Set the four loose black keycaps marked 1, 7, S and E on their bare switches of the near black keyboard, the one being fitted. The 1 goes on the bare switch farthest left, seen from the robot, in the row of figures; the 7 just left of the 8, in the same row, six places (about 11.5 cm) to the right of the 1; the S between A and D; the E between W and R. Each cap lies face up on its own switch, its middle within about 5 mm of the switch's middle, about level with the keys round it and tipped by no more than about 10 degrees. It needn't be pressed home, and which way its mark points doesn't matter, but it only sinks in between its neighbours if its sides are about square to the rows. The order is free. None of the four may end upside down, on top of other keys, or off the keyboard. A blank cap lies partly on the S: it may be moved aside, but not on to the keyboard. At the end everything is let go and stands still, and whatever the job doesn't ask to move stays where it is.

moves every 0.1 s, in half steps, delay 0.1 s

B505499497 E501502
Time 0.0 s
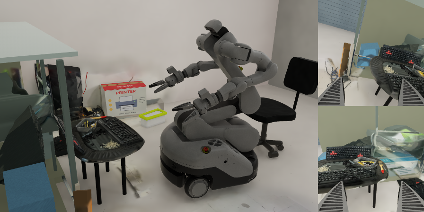C520 R483659764411537475472498596119e647607793 L523659640410534474463468587119e676608703 E500544

B510499492
B514498489
B518498487
B520497487
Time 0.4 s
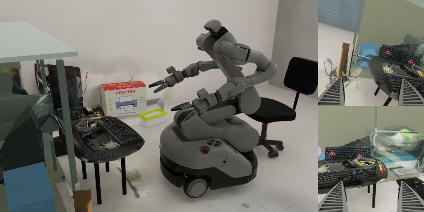C520 R482659765410537476473498596119e646607792 L521659641409534475464468588119e674608701 E500544

B521497487
B521497487
B522497486
B522497486
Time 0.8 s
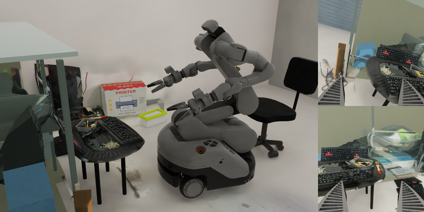C520 R479659766410537478476498597119e643607790 L514659642409534477466468589119e669608698 E500544

B522496486
B522496487
B521496487
B521496487
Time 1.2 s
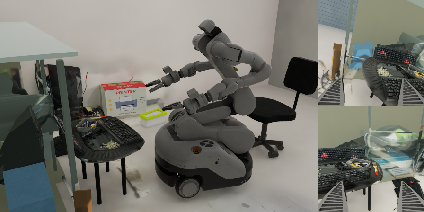C520 R475659769409537481479498598119e640607787 L506659643408534480469468590119e662608694 E500544

B521497486
B521497486
B522497486
B522497486
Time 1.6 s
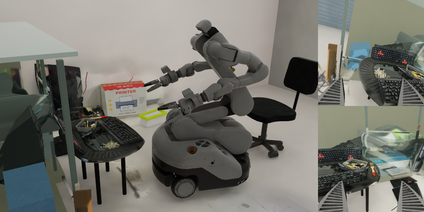C520 R471659771409537484482498598119e637607784 L499659644407534483472468590119e657608692 E500544

B522496486
B522496486
B521496487
B521496487
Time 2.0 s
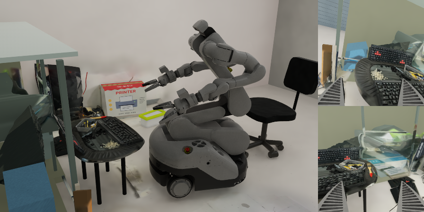C520 R467659773408537486485498599119e633607782 L492659646407534485474468591119e651608689 E500544

B521497487
B521497487
B522497486
B522497486
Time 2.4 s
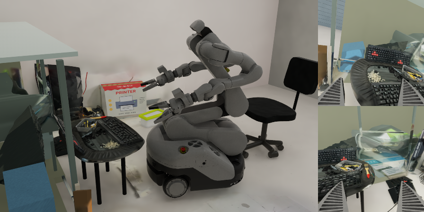C520 R465659775408537488487498599119e631607780 L486659648407534488476468592119e646608687 E500544

B522497487
B522497487
B521497487
B521496486
